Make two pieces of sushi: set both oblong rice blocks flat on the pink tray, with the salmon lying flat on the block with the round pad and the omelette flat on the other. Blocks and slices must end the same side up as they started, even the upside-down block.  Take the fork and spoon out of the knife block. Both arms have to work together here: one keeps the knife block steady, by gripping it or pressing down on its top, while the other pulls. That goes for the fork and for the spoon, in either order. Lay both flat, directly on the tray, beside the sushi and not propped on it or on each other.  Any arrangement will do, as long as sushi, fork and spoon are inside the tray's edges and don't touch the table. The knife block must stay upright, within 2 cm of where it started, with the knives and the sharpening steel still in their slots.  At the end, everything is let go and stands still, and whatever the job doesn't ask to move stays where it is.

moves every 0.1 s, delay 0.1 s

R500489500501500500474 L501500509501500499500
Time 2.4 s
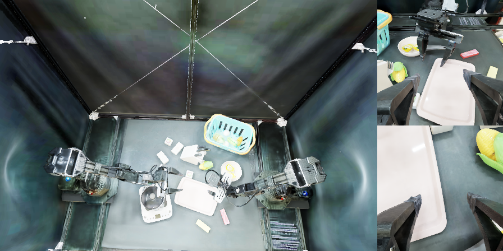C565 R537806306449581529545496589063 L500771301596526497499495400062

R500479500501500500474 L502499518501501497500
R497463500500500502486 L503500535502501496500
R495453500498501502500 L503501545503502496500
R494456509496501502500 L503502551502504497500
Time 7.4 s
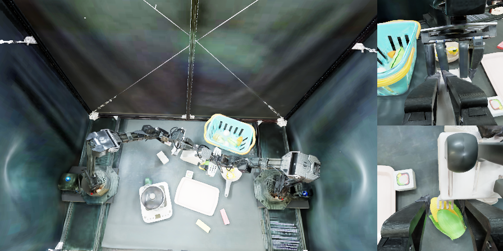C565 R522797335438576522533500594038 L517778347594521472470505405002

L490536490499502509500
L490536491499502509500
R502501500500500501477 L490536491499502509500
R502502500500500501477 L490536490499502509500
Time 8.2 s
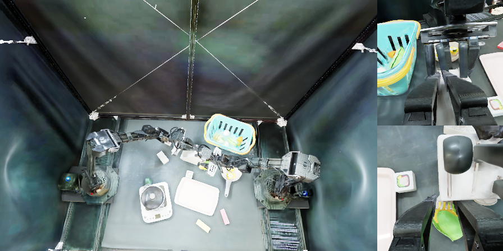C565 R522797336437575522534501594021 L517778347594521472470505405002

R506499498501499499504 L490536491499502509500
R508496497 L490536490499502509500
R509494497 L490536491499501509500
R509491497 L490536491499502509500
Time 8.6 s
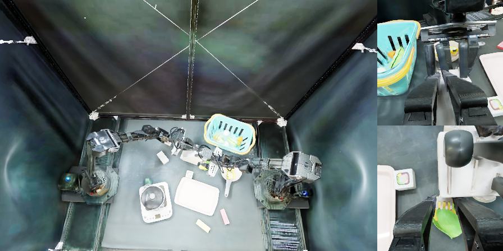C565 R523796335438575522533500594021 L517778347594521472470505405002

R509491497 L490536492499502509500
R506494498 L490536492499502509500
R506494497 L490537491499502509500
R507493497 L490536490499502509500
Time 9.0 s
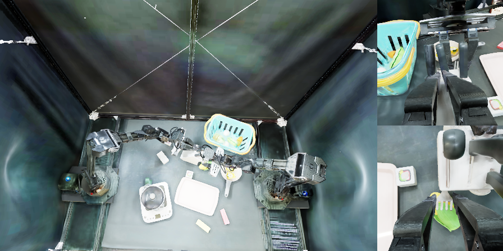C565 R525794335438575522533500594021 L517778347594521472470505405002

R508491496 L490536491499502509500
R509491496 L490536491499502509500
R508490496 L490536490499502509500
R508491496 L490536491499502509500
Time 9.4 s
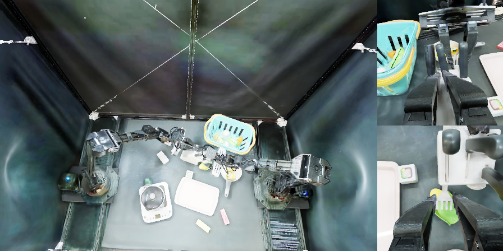C565 R528790334438575522533500594021 L517778347594521472470505405002

R508491496 L490535491499502508500
R506494497 L490536491499502509500
R506493497 L490536490499502509500
R507493497 L490536490499502509500
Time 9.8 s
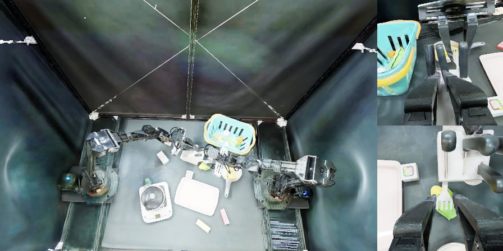C565 R530788333438575522534500594021 L517778347594521472470505405002

R507491497 L490536491499502509500
R508492497 L490536491499502509500
R508492497 L490536490499502509500
R508492497 L490536490499502509500
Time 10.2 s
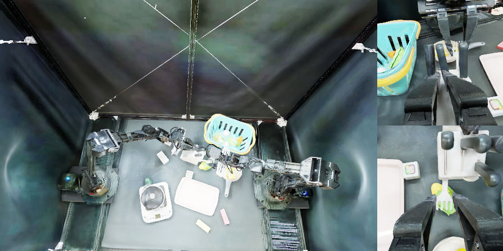C565 R531785332438575522534500594021 L517778347594521472470505405002

R508492496 L490536490499502509500
R507494497 L490536491499502509500
R504496498 L490536491499502509500
R503500498 L490536491499502509500
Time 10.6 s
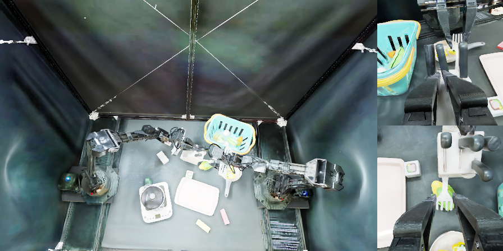C565 R533782332438575522534500594021 L517778347594521472470505405002

R502500499 L490536491499502509500
L490536490499502509500
L490536491499502509500
L490536491499502509500
L490536490499502509500
L490536490499502509500
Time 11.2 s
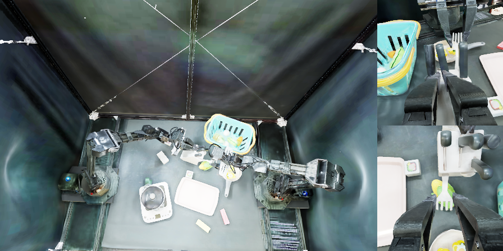C565 R534782331438575522534500594021 L517778347594521472470505405002

L490536490499502509500
L490536491499502509500
R492504489498499504500 L490536491499502509500
R484509478496497509500 L490535491499502509500
R471515460495495513500 L490536490499502509500
R463520449496494516500 L490536491499502509500
R463520446500494514500 L490536491499502509500
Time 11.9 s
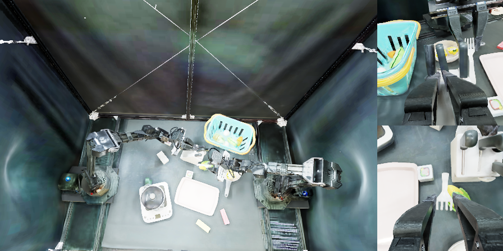C565 R526786321427567515528509595021 L517778347594521472470505405002

R475515464502498509500 L490536491499502509500
R476516466503501508500 L490536491499502509500
R479520471505503506500 L490536490499502509500
R480522470508502504500 L490536491499502509500
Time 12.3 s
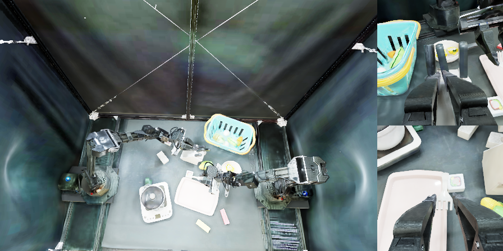C565 R517792308420558517525506596021 L517778347594521472470505405002

R486517482507503502500 L490536490499502509500
R491513493505504501500 L490536490499502509500
R495506498503503501500 L490536491499502509500
R496501497 L490536491499502509500
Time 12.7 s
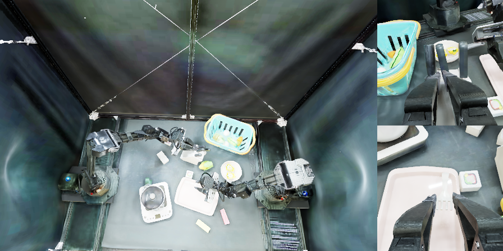C565 R515798305421556525530499596021 L517778347594521472470505405002

R495498496 L490536491499502509500
R495497496 L490536490499502509500
R495496495 L490536491499502509500
R497498496 L490536491499502509500
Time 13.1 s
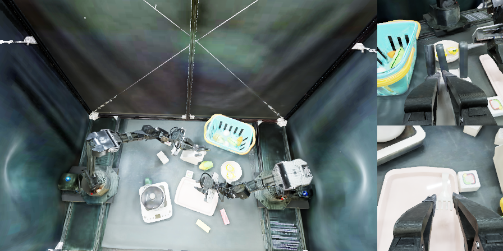C565 R515798305421556525530499595021 L517778347594521472470505405002

R498499497 L490536490499502509500
L490536491499502509500
L490536491499502509500
L490536490499502509500
L490536490499502509500
R501508499500498500500 L490536490499502509500
R501515498500496500500 L490536491499502509500
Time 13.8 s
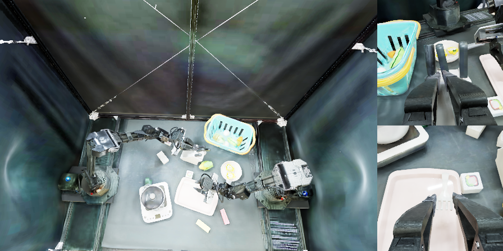C565 R514798303420555524528499596021 L517778347594521472470505405002

R505520498500497500500 L490536491499502509500
R510523500500498499500 L490535491499502509500
R512523502 L490536490499502509500
R512522501 L490536490499502509500
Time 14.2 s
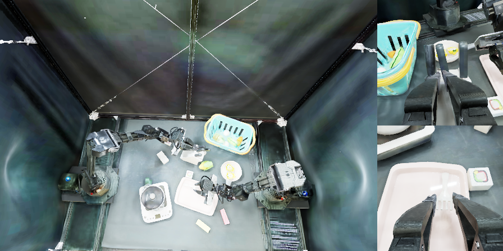C565 R514803302419554521525500597021 L517778347594521472470505405002

R511520501 L490536491499502509500
R511519501 L490536491499502509500
R509514502 L490536490499502509500
R507509502 L490536490499502509500
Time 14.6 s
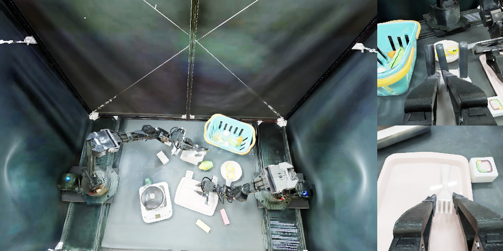C565 R515809302418554521524499597021 L517778347594521472470505405002

R507506502 L490536490499502509500
R507505502 L490536491499502509500
R507504502 L490536491499502509500
R507504502 L490536491499502509500
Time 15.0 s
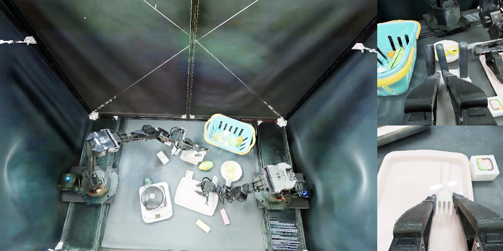C565 R516809302418554521524499597021 L517778347594521472470505405002

R506504501 L490535490499502509500
R503502501 L490536491499502509500
L490536491499502509500
L490536491499502509500
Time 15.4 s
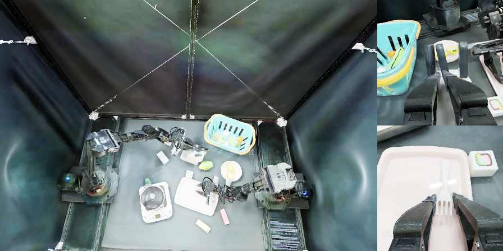C565 R517810302419555521525499597021 L517778347594521472470505405002

L490536491499502509500
R500500500500500500514 L490536490499502509500
R500500500500500500510 L490536490499502509500
R500500500500500500505 L490536491499502509500
L490536491499502509500
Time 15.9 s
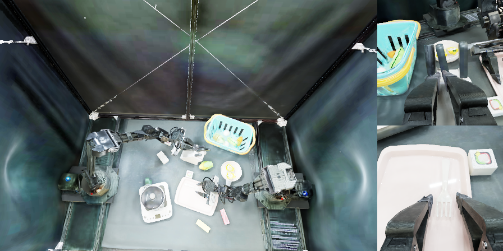C565 R517810302419555521525499597031 L517778347594521472470505405002

L490536491499502509500
L490536491499502509500
R502489499 L490536490499502509500
R504479499 L490536490499502509500
R506468501502500500500 L490536491499502509500
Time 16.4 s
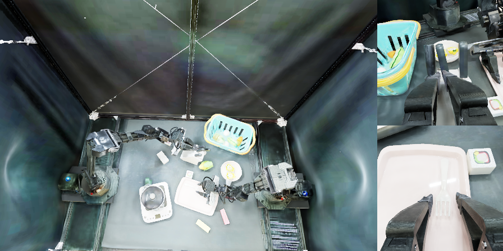C565 R518808302420556522526499597031 L517778347594521472470505405002

R509464503 L490536491499502509500
R513468518504503497500 L490536491499502509500
R516473532507506495500 L490535491499502509500
R522476548507509493500 L490536490499502509500
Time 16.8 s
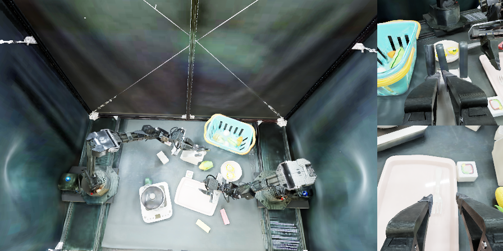C565 R522797307422557526526491596031 L517778347594521472470505405002

R524475557506511493500 L490536490499502509500
R526475560504512493500 L490536491499502509500
R526476558502511494500 L490536491499502509500
R522479550501510497500 L490536491499502509500
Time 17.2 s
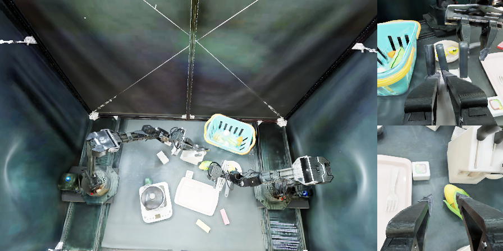C565 R530790325431561539534481592031 L517778347594521472470505405002

R517481543500509499500 L490536490499502509500
R510485530500506500500 L490536490499502509500
R504487521499504502500 L490536491499502509500
R498489512499502502500 L490536491499502509500
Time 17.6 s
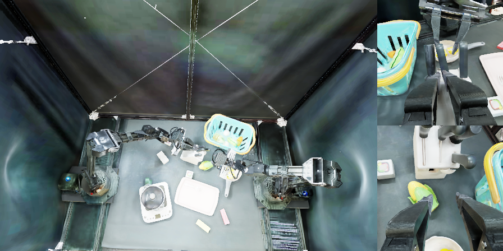C565 R538786339438564545542479588031 L517778347594521472470505405002

R496492506 L490536490499502509500
R495493503 L490536490499502509500
R494493503 L490536491500502509500
R494492503 L490536491499502509500
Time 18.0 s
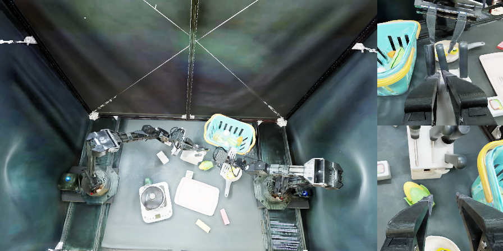C565 R539785340438564546543479588031 L517778347594521472470505405002

R494493503 L490536491499502509500
R496495502 L490536491499502509500
R497497501 L490536491499502509500
L490536491499502509500
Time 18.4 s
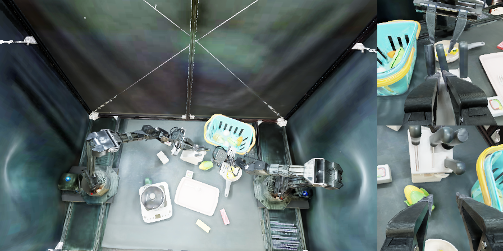C565 R537784340437563546543479588031 L517778347594521472470505405002

L490536490499502509500
L490536491499502509500
L490536491499502509500
L490536490499502509500
R496504502500500500507 L490536490499502509500
R493508504500501500507 L490536491499502509500
R491510507501501500505 L490536491499502509500
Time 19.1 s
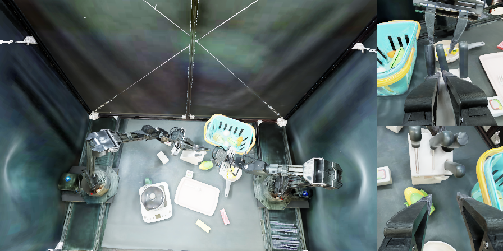C565 R536785341437563546544480588037 L517778347594521472470505405002

R490511508 L490536491499502509500
R490511509 L490536490499502509500
R489512508 L490536491499502509500
R489511509 L490536491499502509500
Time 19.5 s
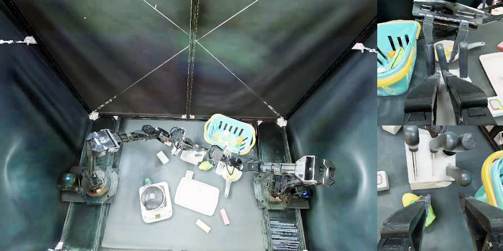C565 R532788343437563546544480587038 L517778347594521472470505405002

R490511509 L490536490499502509500
R490510509 L490536490499502509500
R490511509 L490536491499502509500
R492507507 L490536491499502509500
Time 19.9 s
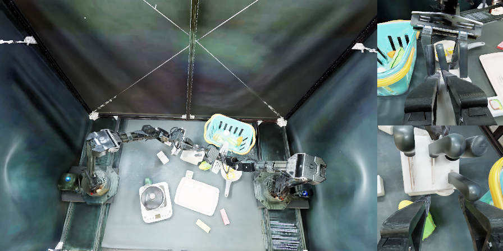C565 R528792346437563546544480588038 L517778347594521472470505405002

R495503506 L490536490499502509500
R496499504 L490536490499502509500
R497497503 L490536491499502509500
R498498502 L490536491499502509500
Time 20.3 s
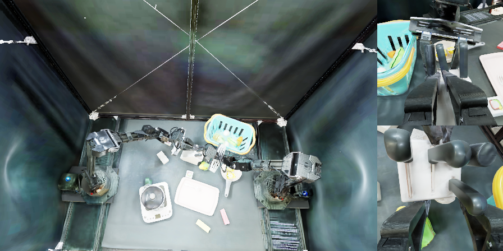C565 R526793347437563546543479588038 L517778347594521472470505405002

R498498502 L490536491499502509500
R499498502 L490536491499502509500
R498497502 L490536490499502509500
R499498502 L490536490499502509500
R499497502 L490536491499502509500
R499497502 L490536491499502509500
R499497502 L490536491499502509500
R499497501 L490536491499502509500
R499497501 L490536490499502509500
R499498501500500501482 L490536490499502509500
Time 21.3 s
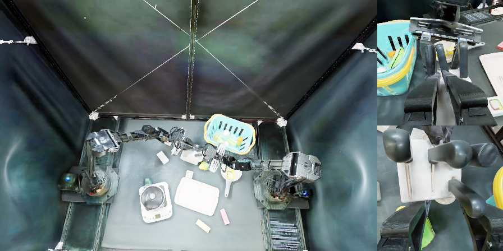C565 R526793347438563546543479588038 L517778347594521472470505405002

R500499501500500501481 L490536491499502509500
R500498500500500501488 L490536492499502509500
R500499498500499500494 L490536492499501509500
R502495497500499500494 L490537491499501509500
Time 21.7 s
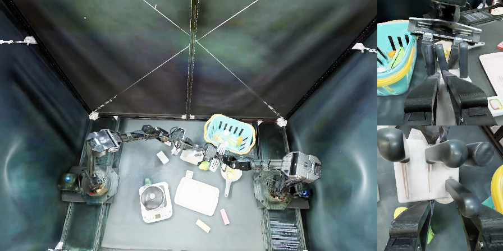C565 R526793348438563546544479587027 L517778347594521472470505405002

R505491496500499500494 L491536491499502509500
R508488495500500501504 L490536491500502509500
R509487494 L490536491500502509500
R506489495 L490536491499502509500
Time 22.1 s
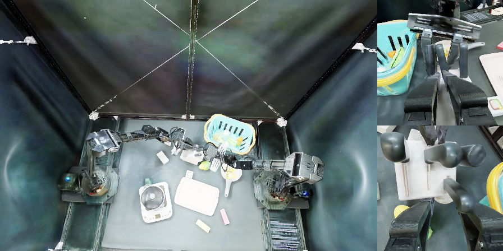C565 R528790348438563547544479587027 L517778347594521472470504405002

R505495496 L490536491500502509500
R504498496 L490536491500502509500
R503498496 L490535491500502509500
R503498495 L490536491500502509500
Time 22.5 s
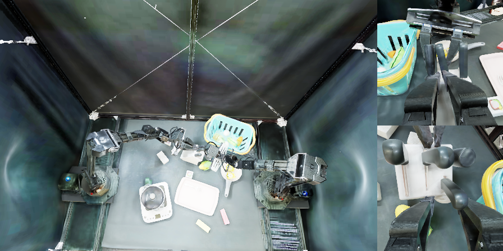C565 R528789348438563547545480587026 L517778347594521472470504405002

R503497496 L490536491500502509500
R502500496 L490536491500502509500
R501501497 L490536491500502509500
R501501498 L490536491499502509500
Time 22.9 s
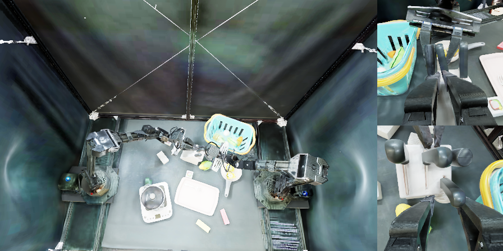C565 R529788347437562547545479587026 L517778347594521472470504405002

R502500498 L490536491500502509500
R503498497 L490536491500502509500
R504497497 L490536491500502509500
R504497497 L490536490500502509500
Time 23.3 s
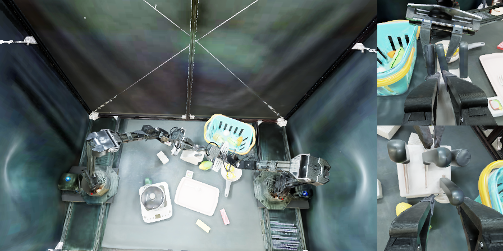C565 R530787347437562547544479587026 L517778347594521472470504405002

R504497497 L490536491500502509500
R504497498 L490536491500502509500
R505497498 L490536491500502509500
R505497498 L490536491500502509500
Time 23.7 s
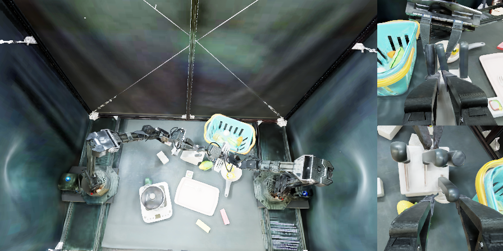C565 R531785346437562547544479587026 L517778346594521472470504405002

R505498498 L489536492500502509500
R505499498 L489536492500502509500
R505499499 L489536492500502509500
R505500498 L489536492500502509500
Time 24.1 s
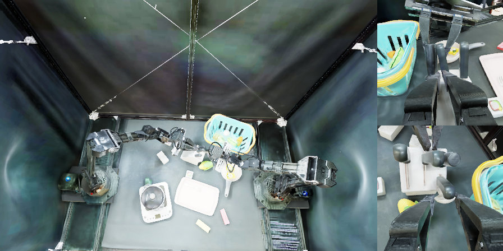C565 R532782345436561547544479587026 L517778346594521472470504405002

R506501497 L489536491500502509500
R506502497 L489536492500502509500
R505503498 L489536491500502509500
R505503498 L489536492500502509500
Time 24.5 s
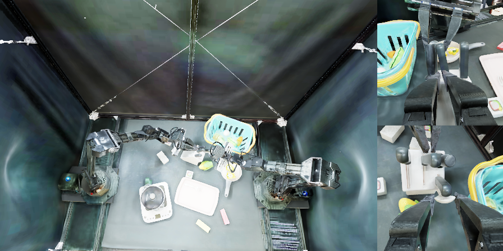C565 R534780345436561547544479587026 L517778346594521472470504405002

R505502498 L489536492500502509500
R506503498 L489536491500502509500
R505502498 L489536492500502509500
R505503498498500498500 L489536492500502509500
